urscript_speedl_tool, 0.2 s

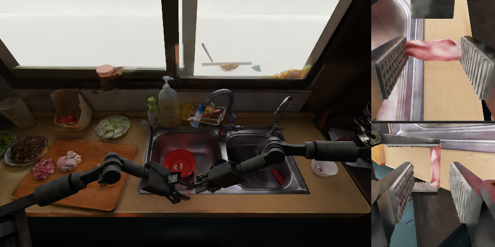R 40 673 286, -71 71 0, 71 71 0, 33. L 7 700 285, 71 71 -1, 0 -1 -100, 47. Base. Camera 938, 0 73 68, 100 -1 0

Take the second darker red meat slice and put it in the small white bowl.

speedl(in_tool([0.001, -0.011, 0.010, 0.04, 0.03, 0.01]), a=5) # right
rq_move(147) # right
speedl(in_tool([0.000, 0.000, 0.000, 0.00, 0.00, 0.00]), a=5) # left
rq_move(126) # left
set_base([0.000, 0.000, 0.00])
